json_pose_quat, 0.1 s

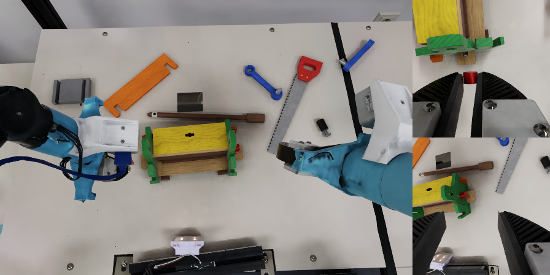R 224 -186 208, 47 27 -84, -6 -94 -33, 60. L 254 118 99, 4 -31 -95, -100 0 -4, 16. Camera 105 -31 619, 34 -1 -94, -3 -100 0
{"right": {"position": [0.224, -0.186, 0.208], "rotation": [0.157, -0.957, 0.069, -0.232], "gripper": 0.060}, "left": {"position": [0.254, 0.118, 0.099], "rotation": [0.096, 0.695, -0.702, 0.124], "gripper": 0.016}}

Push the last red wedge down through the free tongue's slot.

{"left": {"position": [0.263, 0.108, 0.097], "rotation": [0.124, 0.703, -0.685, 0.145], "gripper": 0.000}}
